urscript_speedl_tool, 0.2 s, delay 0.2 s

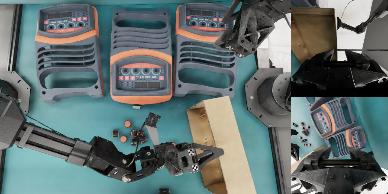R 189 425 246, -35 92 15, 39 -1 92, 63. L 168 487 -33, 98 0 19, 0 -100 1, 40. Camera 675, 1 98 20, 100 -1 0

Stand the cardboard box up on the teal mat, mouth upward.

speedl(in_tool([0.000, 0.000, 0.000, 0.00, 0.00, 0.00]), a=5) # right
rq_move(0) # right
speedl(in_tool([0.001, 0.001, 0.030, 0.01, 0.01, -0.01]), a=5) # left
rq_move(114) # left
